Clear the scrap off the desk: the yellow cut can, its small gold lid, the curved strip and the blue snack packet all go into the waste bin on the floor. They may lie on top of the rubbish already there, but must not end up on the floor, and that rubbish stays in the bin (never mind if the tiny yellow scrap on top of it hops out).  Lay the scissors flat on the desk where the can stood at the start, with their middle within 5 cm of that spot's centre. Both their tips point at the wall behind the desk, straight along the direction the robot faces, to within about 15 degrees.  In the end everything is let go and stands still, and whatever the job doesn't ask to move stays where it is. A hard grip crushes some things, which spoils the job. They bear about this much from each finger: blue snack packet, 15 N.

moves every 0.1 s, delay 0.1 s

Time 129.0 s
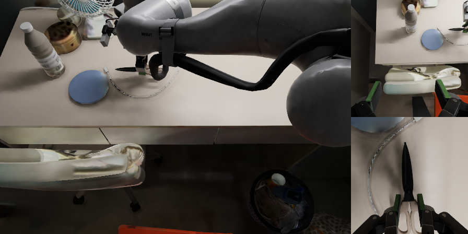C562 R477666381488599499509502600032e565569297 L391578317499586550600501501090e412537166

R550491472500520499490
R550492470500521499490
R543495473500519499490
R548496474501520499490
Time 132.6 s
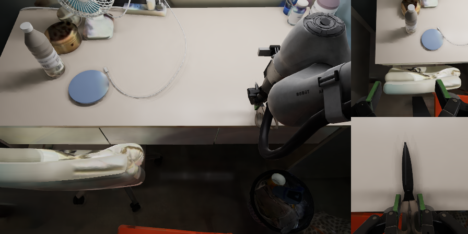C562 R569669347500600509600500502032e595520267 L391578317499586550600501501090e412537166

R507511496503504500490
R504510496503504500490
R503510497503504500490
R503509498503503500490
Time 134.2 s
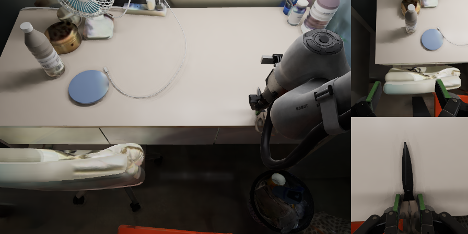C562 R570674346500599512600500498032e594522271 L391578317499586550600501501090e412537166

R501498501
R501498501
R501498501
R500498500
R500498500
R500498500
R500498500
R500498500
R500498500
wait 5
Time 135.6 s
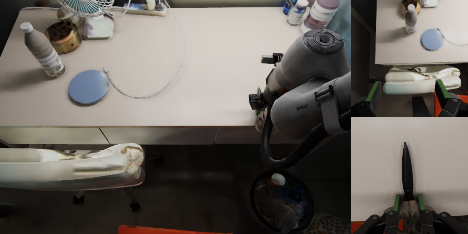C562 R570674346500599512600500498032e594522270 L391578317499586550600501501090e412537166

hold
R501500499499500500518
R501500499499500500518
R501500499499500500518
R501500499499500500510
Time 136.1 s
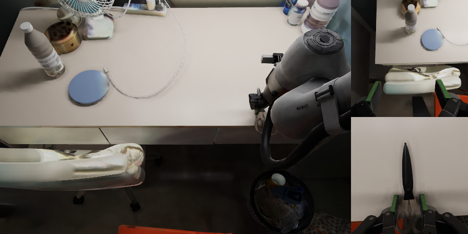C562 R570674346500599512600500498050e594522270 L391578317499586550600501501090e412537166

hold
hold
hold
hold
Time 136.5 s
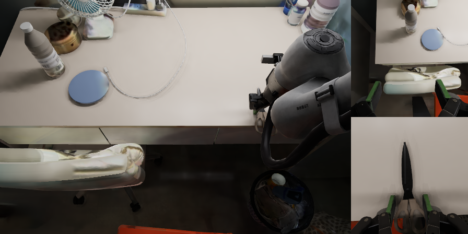C562 R571674346500599512600500498050e594522270 L391578317499586550600501501090e412537166

hold
hold
hold
R499480498
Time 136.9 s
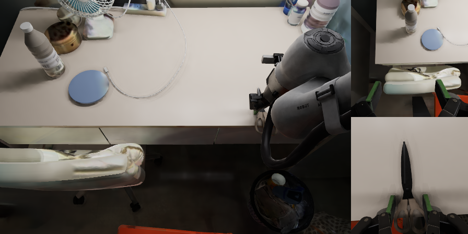C562 R571674346500599512600500498050e594521269 L391578317499586550600501501090e412537166

R499460495
R499439491
R501424487
R503419481
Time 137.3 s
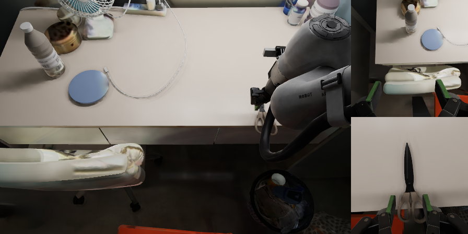C562 R569662345499599510600501498050e595517259 L391578317499586550600501501090e412537166

R504419477
R504444480
R503469486
R501491493
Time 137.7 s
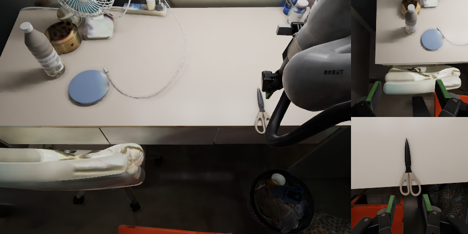C562 R571640340501599512600500498050e595511241 L391578317499586550600501501090e412537166

R499504497
R498507501
R497505504
R497503506
